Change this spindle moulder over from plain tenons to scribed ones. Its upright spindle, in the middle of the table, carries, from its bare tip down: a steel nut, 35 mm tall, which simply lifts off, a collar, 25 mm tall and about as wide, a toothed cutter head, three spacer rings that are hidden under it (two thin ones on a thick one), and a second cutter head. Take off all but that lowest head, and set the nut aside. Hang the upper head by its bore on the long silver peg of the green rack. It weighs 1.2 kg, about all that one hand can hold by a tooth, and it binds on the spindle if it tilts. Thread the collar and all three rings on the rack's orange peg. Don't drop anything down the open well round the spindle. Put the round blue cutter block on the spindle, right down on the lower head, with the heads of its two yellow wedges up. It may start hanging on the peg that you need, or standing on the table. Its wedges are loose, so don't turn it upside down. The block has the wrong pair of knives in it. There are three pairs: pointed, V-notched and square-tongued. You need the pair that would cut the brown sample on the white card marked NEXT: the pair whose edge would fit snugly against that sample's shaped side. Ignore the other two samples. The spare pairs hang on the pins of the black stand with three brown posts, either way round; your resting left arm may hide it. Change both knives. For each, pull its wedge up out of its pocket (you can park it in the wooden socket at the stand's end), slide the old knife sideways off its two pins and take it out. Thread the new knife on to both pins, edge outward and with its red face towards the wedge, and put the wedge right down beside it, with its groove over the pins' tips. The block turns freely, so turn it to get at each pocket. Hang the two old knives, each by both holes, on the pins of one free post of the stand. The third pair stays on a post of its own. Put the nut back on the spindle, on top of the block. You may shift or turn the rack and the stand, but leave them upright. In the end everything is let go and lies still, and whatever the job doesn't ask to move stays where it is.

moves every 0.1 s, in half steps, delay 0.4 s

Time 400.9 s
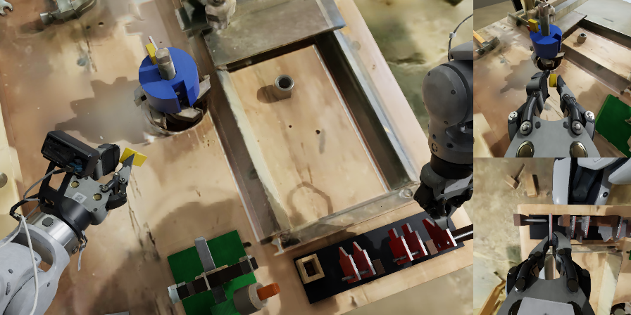C571 R581672284513586451406495466005e596555274 L458667309543538582589500454012e429567234

R459500518501538503496
R463506518500538500496
R460508515499538502496
R460510515500538504496
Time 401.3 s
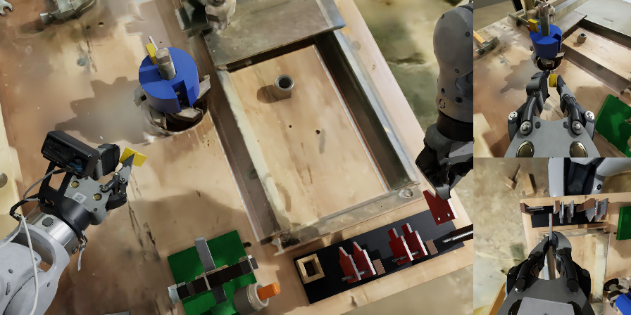C571 R575660292507587451403495477005e595551270 L458667309543538582589500454012e429567234

R461508513500538504496
R459508512498538504496
R459506512498538504496
R459508512498538504496
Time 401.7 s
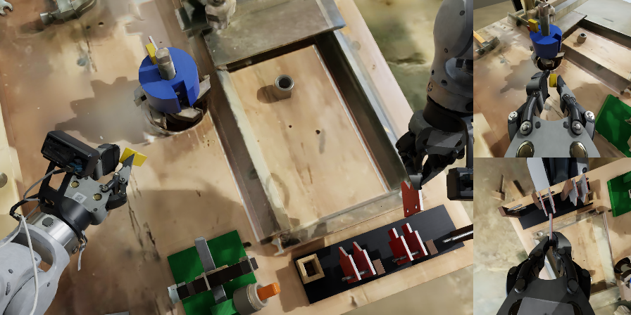C571 R567661295492587451400494505005e594552272 L458667309543538582589500454012e429567234

R460506510497538503496
R459506508497536503496
R458508510497536503496
R459506508497538503496
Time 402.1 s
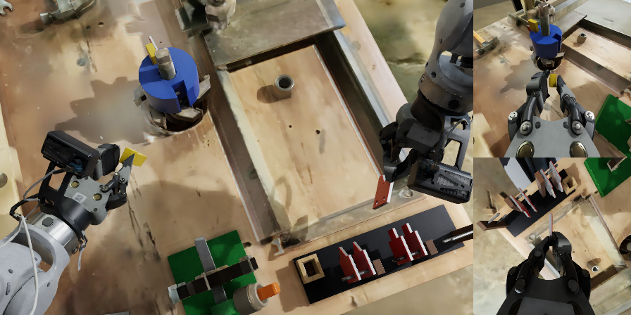C571 R559662298479587455405492529005e596554272 L458667309543538582589500454012e429567234

R461506509497538503496
R459506508496536505496
R458504510497536503496
R461504509495538502496
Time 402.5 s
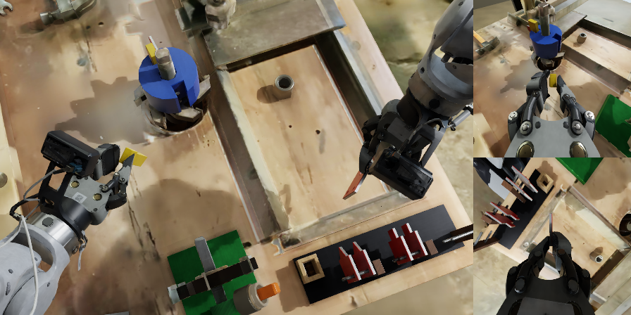C571 R550664301464586463419491558005e597554273 L458667309543538582589500454012e429567234

R460504506495536502496
R461506509497536501496
R461506509497536501496
R461506509496536500496
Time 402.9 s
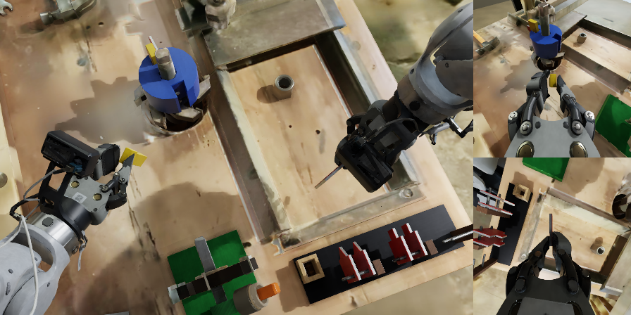C571 R541665304452584473439491578005e597554273 L458667309543538582589500454012e429567234

R461504509496536500496
R461504509496536498496
R459504508498536499496
R457504507498534499496
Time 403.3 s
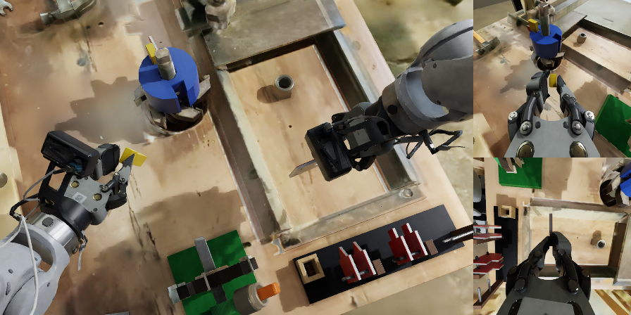C571 R533666306445582485463492593005e593553272 L458667309543538582589500454012e429567234

R457504507496534500496e479498497
R456504509496536500496e481500498
R455504508496536500496
R454506505496536498496
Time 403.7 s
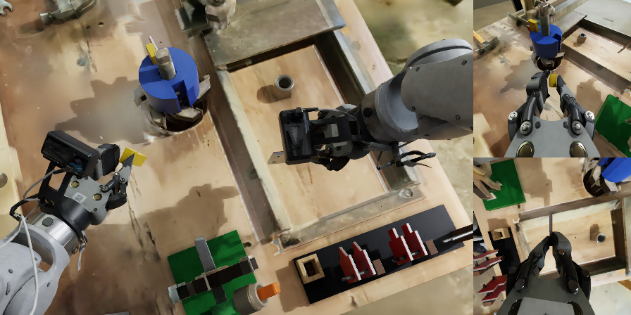C571 R525667310443582499491495599005e587551271 L458667309543538582589500454012e429567234

R455504506496536498496
R456504504496534500496
R455504506497534501496
R453506507496534498496
